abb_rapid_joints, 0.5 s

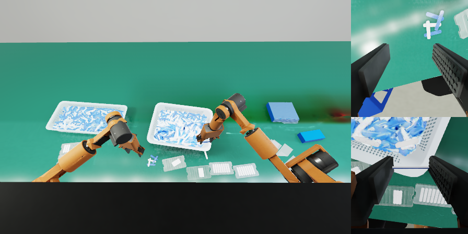R joints 133 -83 -132 -76 29 99 28, 420 -154 140, 12 2 -99, 18 -98 0, 45. L joints -99 -86 144 -107 -10 109 -40, 350 204 154, 0 0 -100, -30 -96 0, 54. Torso joints 67. Base. Camera 60 0 944, 53 0 -85, 0 -100 0
T_ROB_R: MoveAbsJ [133.3,-83.0,-131.5,-75.8,29.4,99.5,27.9], vmax, fine, tool0;
T_ROB_R: g_MoveTo 45.0;
T_ROB_L: MoveAbsJ [-98.6,-85.8,144.5,-107.3,-9.9,108.6,-40.0], vmax, fine, tool0;
T_ROB_L: g_MoveTo 54.1;
Set_torso [67.1];
Set_base [0.0,0.0,0.0];

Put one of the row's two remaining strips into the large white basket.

T_ROB_R: MoveAbsJ [137.4,-87.0,-131.9,-66.2,29.7,97.9,26.2], vmax, fine, tool0;
T_ROB_R: g_MoveTo 40.1;
T_ROB_L: g_MoveTo 53.7;
